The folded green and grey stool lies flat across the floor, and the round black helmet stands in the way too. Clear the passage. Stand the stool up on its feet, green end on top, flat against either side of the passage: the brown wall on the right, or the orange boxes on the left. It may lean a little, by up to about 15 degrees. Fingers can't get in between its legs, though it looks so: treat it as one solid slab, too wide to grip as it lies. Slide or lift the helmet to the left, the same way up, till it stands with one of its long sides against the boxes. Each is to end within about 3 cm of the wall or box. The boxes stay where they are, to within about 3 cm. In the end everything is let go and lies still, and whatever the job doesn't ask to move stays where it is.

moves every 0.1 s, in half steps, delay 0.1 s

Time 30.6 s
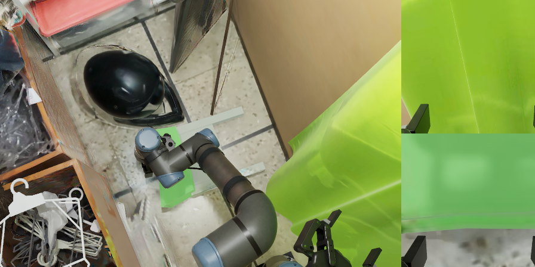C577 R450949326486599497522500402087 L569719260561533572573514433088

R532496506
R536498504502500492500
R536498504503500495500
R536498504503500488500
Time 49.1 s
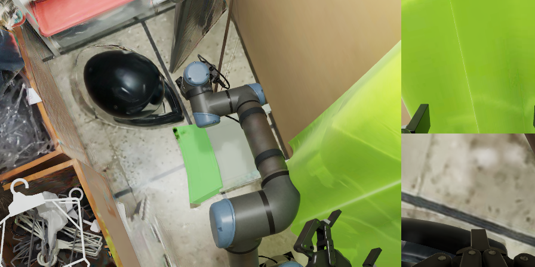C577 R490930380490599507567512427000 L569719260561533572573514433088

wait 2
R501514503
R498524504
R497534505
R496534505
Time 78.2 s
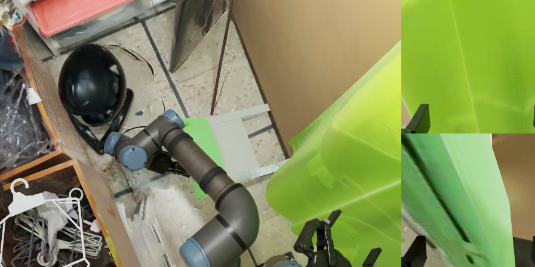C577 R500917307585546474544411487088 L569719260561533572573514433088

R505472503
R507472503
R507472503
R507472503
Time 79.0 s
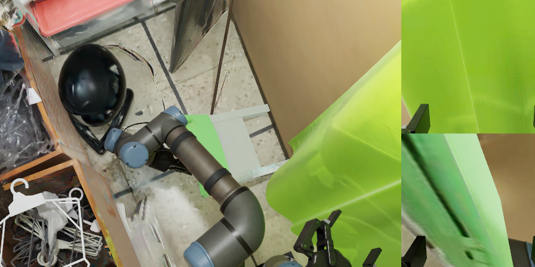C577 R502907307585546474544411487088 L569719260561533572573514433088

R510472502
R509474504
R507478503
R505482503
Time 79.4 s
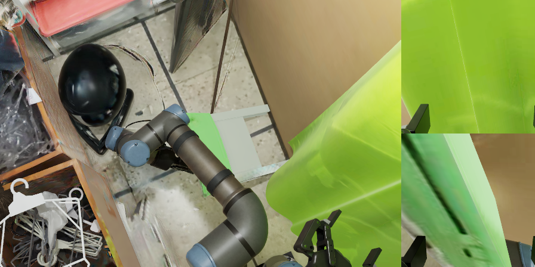C577 R503902308585546474544411487088 L569719260561533572573514433088

R507480503
R507480503
R507480503
R507480503
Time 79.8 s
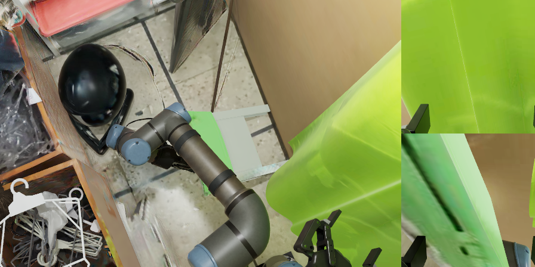C577 R504899308585546474544411487088 L569719260561533572573514433088

R507480503
R509480504
R507482503
R509482504
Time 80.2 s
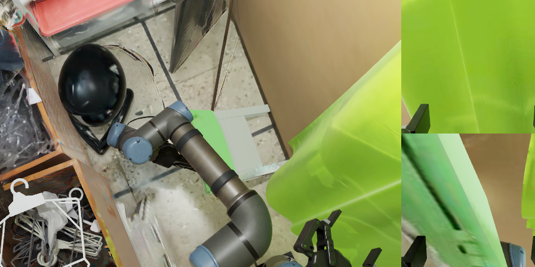C577 R506895309585546474544411487088 L569719260561533572573514433088

R509482504
R510480502
R510480502
R510480502
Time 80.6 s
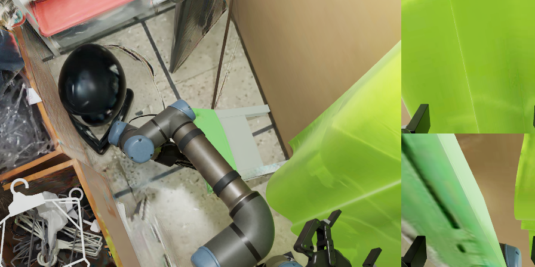C577 R507892309585546474544411487088 L569719260561533572573514433088

R509482504
R509482504
R509482504
R509482504
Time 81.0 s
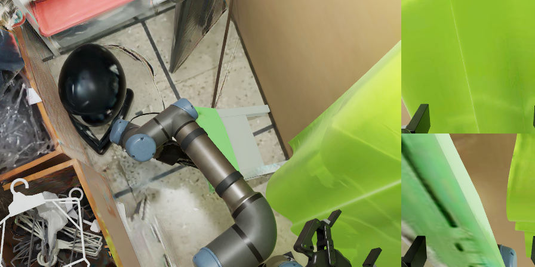C577 R509889310585546474544411487088 L569719260561533572573514433088

R509482504
R509482504
R511482505
R511484505
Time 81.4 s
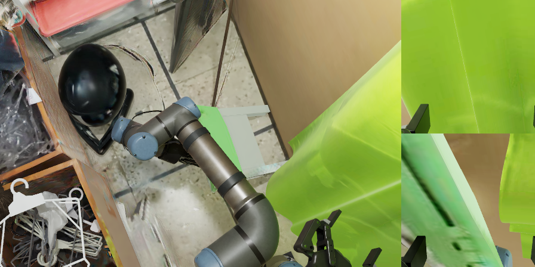C577 R511886310585546474544411487088 L569719260561533572573514433088

R511484505
R511484505
R511482505
R512482503
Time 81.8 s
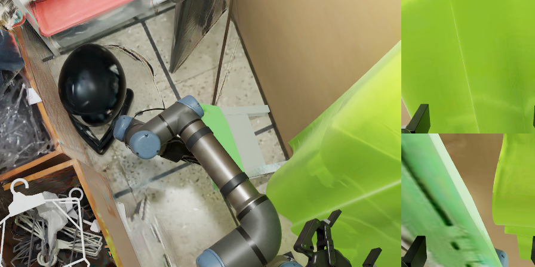C577 R513883311585546474544411487088 L569719260561533572573514433088

R512484503
R512484503
R513484506
R513484506
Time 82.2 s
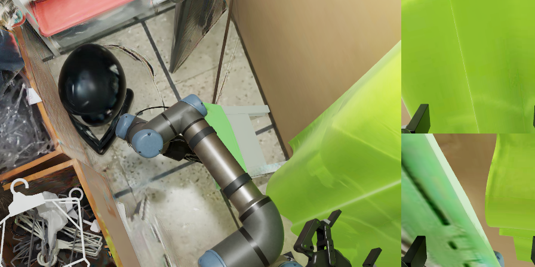C577 R515880312585546474544411487088 L569719260561533572573514433088

R513484506
R513486506
R513486506
R513486506
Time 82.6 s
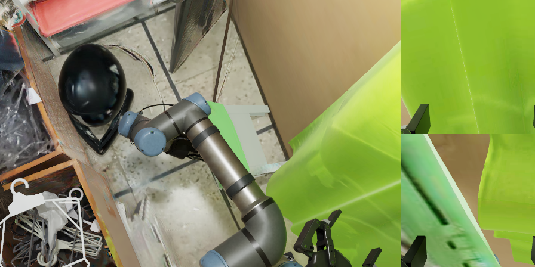C577 R517877312585546474544411487088 L569719260561533572573514433088

R509490504
R504496502
hold
hold
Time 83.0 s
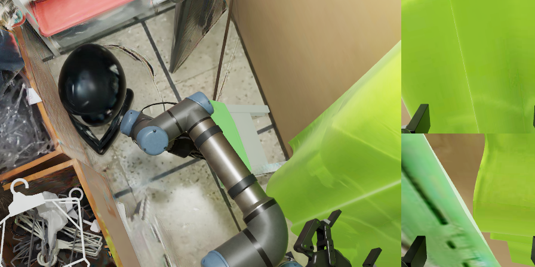C577 R519876313585546474544411487088 L569719260561533572573514433088

R504496502
R509490504499498497500
R513486506
R513484506
R513486506
R514486507
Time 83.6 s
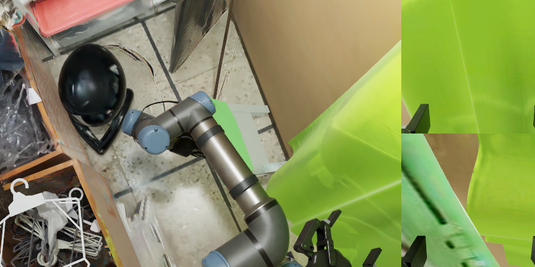C577 R521873314586545474543410487088 L569719260561533572573514433088

R514486507500498500500
R514486507
R513486506500496500500
R514488504
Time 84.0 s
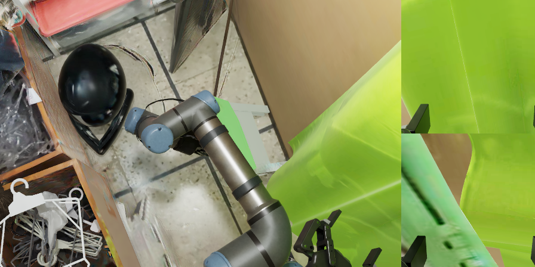C577 R523870315586545475543411488088 L569719260561533572573514433088

R515486505499496497500
R517486506
R519486507499496497500
R519486507
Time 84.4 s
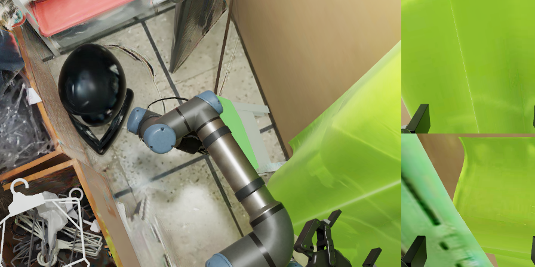C577 R526868316587544477542410489088 L569719260561533572573514433088

R518488508498496499500
R518488508
R520488509498496499500
R521488508501496498500
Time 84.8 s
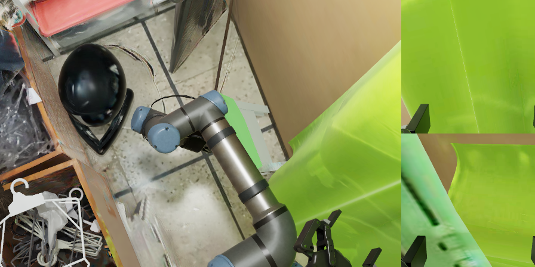C577 R529865317588543479542410490088 L569719260561533572573514433088

R519488507499494497500
R518488508
R520488509498496499500
R520488509501496498500
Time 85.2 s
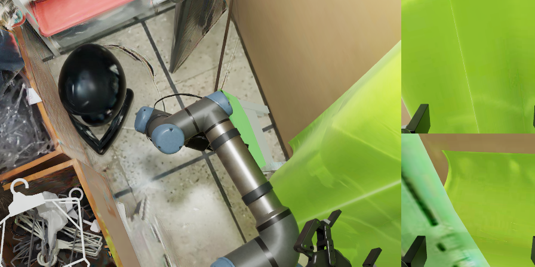C577 R533862318589542481541409492088 L569719260561533572573514433088

R521490508
R521490508499496497500
R521490508
R520492509498496499500
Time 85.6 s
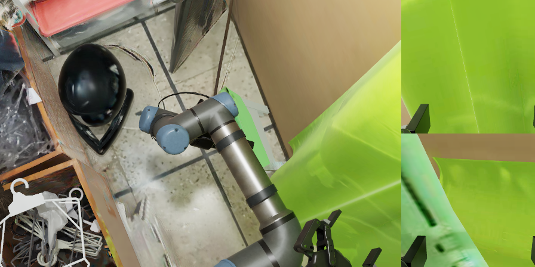C577 R537860320590541483541409492088 L569719260561533572573514433088

R520492509498496499500
R520492509499494497500
R523492508
R523492508501496498500
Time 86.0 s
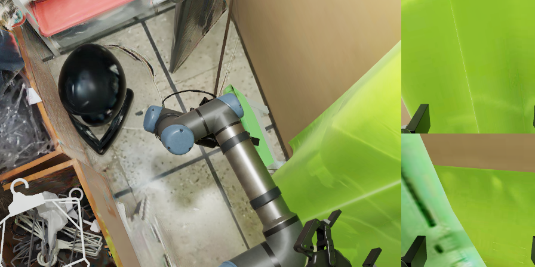C577 R540858321590540486540408494088 L569719260561533572573514433088

R523494508500496500500
R520494509
R521494508498496499500
R521494508
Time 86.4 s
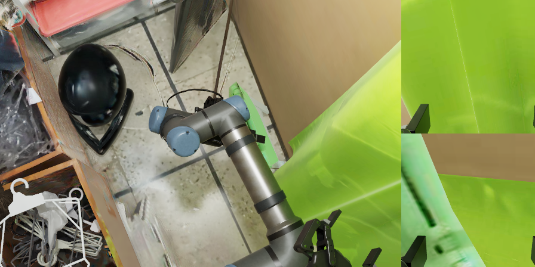C577 R545856323591540488540408495088 L569719260561533572573514433088

R523494508499496497500
R522494510501496498500
R522494510
R521494508500496500500
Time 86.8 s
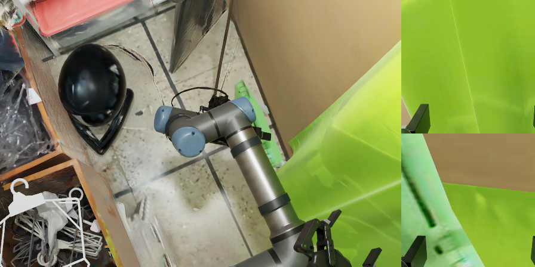C577 R549855324592539490538408496088 L569719260561533572573514433088

R523494508
R523496508498496499500
R523496508
R523496508498496499500
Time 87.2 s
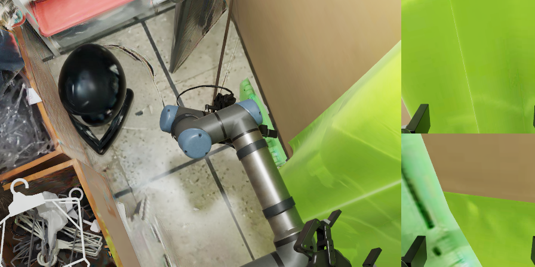C577 R553853326592538492538408497088 L569719260561533572573514433088

R523496508499498497500
R523496508
R521496508500498496500
R521496508501498494500
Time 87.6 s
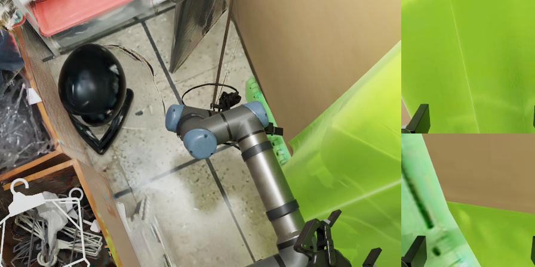C577 R557852327593537493537407498088 L569719260561533572573514433088

R520496509500498491500
R520496509500500491500
R513500506
R511500505498500495500
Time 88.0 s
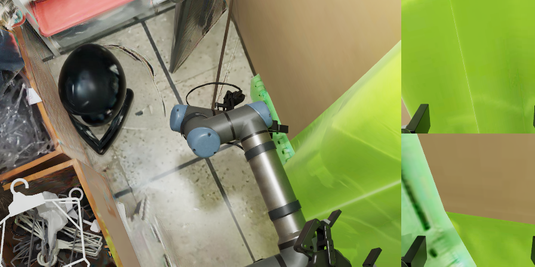C577 R561851329594533494532405498088 L569719260561533572573514433088

R511500505498500495500
R512500508
R510502507500500496500
R511502505
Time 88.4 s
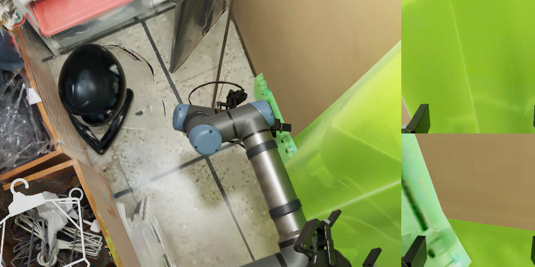C577 R563850330595530494530405498088 L569719260561533572573514433088

R511502505498500495500
R509502504
R507502503
R506502505
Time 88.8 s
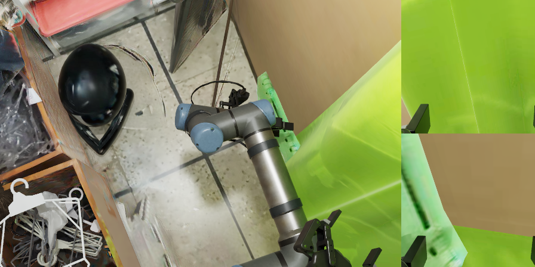C577 R565850330596527494527404499088 L569719260561533572573514433088

R507500503501500498500
R507500503
R507500503
R505502503
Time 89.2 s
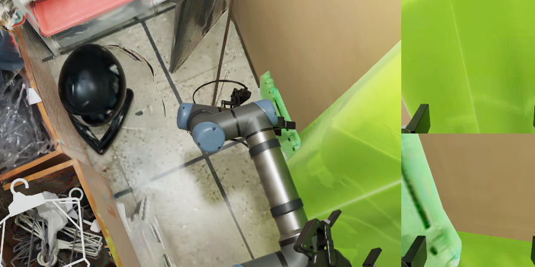C577 R567850331596526494526404498088 L569719260561533572573514433088

R504502502
R504502502
R504502502
R504502502
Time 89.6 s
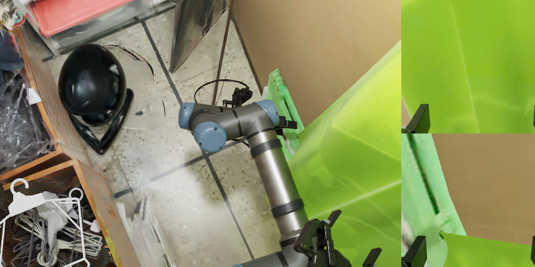C577 R568850331596526494526404498088 L569719260561533572573514433088

R504502502498500499500
R505500503
R505500503
R504502502
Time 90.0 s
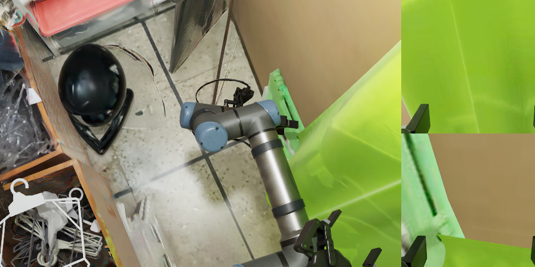C577 R569850332596526494526403499088 L569719260561533572573514433088

R504502502
hold
R504502502
hold
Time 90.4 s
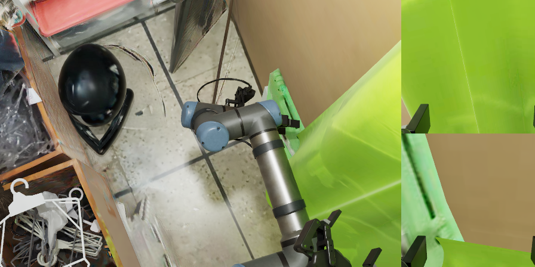C577 R569850332596526494526403499088 L569719260561533572573514433088

hold
hold
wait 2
R488498497
R479494492501500503500
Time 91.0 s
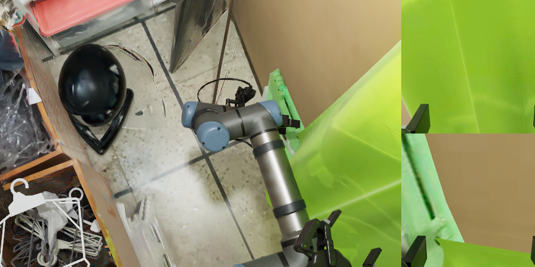C577 R570850332596526494526403499088 L569719260561533572573514433088

R469488490500500504500
R469488490502500505500
R469486490500500504500
R469488490500500504500
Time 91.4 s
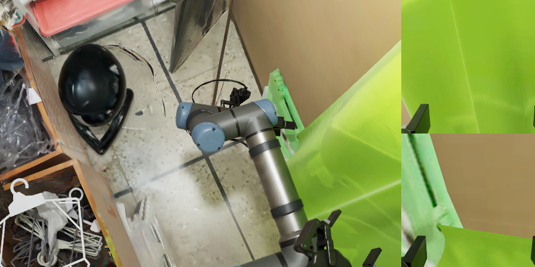C577 R565848330596528494528404499088 L569719260561533572573514433088

R473490492500500504500
R470492493501500507500
R469496495500500509500
R465498495499498511500
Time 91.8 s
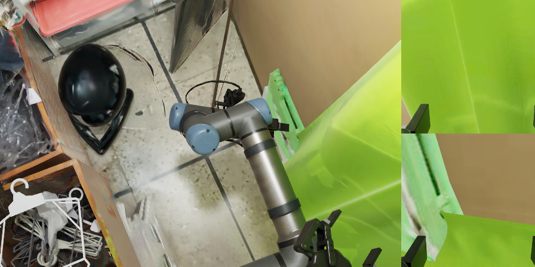C577 R560846329595532494532405498088 L569719260561533572573514433088

R465498495499498511500
R465498495502500510500
R465494495502500510500
R467498495502500510500
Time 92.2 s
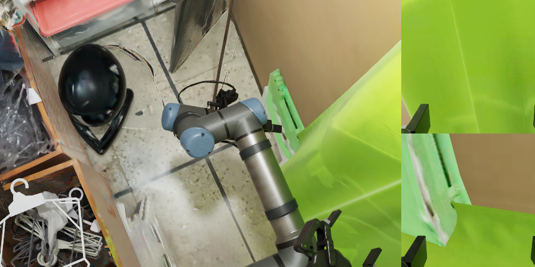C577 R554846327592538495538407498088 L569719260561533572573514433088

R467500495499500511500
R466500497499500511500
R466500497499498511500
R466500497501498512500
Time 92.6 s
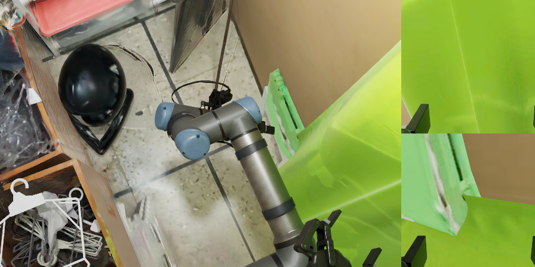C577 R548845327590544495544410498088 L569719260561533572573514433088

R466500497501498512500
R464498496501500512500
R470500499499500511500
R470502499498498510500
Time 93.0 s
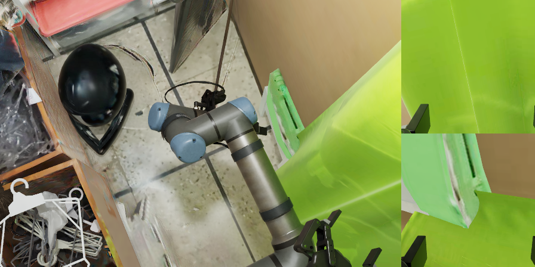C577 R542845326587550496550413498088 L569719260561533572573514433088

R470502499497494512500
R465502499497492512500
R465502499497492512500
R465500499497492512500
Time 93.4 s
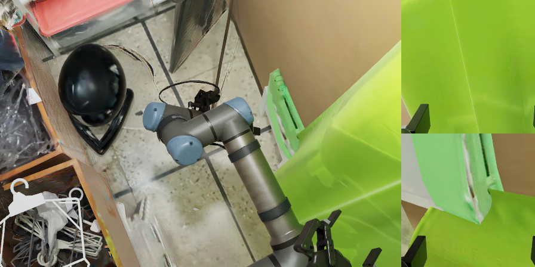C577 R537846326583556497556417501088 L569719260561533572573514433088

R470500497498494510500
R471500500497494512500
R470502499497494512500
R464502501496492514500
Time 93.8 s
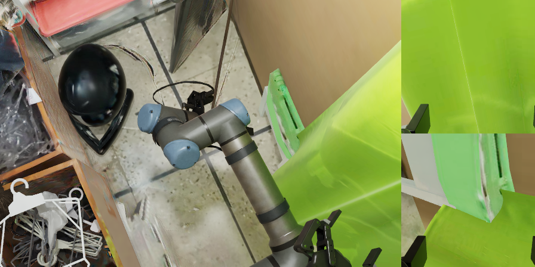C577 R531846326579561499561421505088 L569719260561533572573514433088

R465504499496492514500
R464502501496492514500
R478502501498494508500
R478500501498494508500
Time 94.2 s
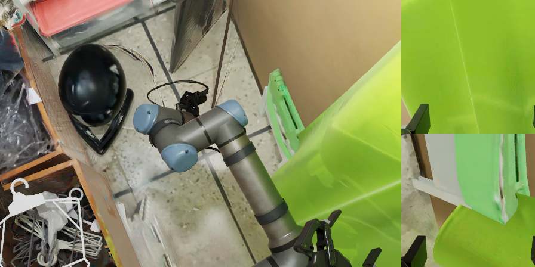C577 R525847326574567501567426510088 L569719260561533572573514433088

R479504501498494510500
R472506503497494512500
R477504502498494510500
R477502502498494508500
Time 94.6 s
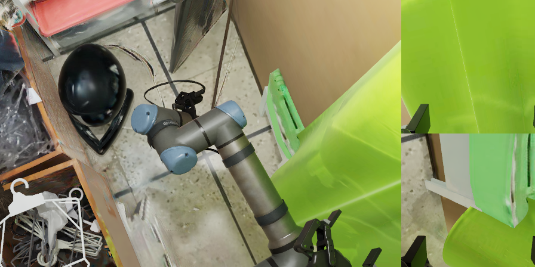C577 R522848326570572503571431514088 L569719260561533572573514433088

R479504501496494509500
R481502502497496507500
R488502501497498505500
R489502504500498504500
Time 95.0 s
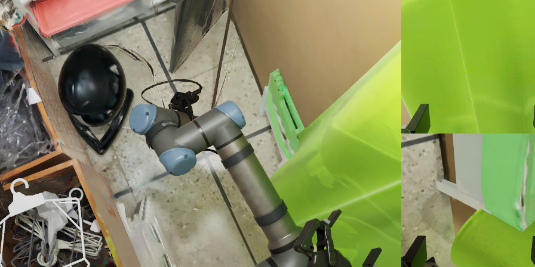C577 R518848326566575503573434518088 L569719260561533572573514433088

R488504501499498506500
R488504501499496506500
R488502501497496505500
R490502502
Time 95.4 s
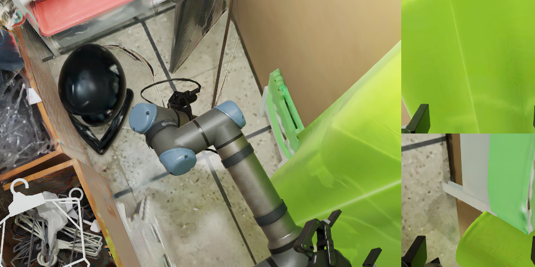C577 R516849327564577504575437519088 L569719260561533572573514433088

R490502502498498504500
R491504500498498504500
R490502502
R493502501498498504500
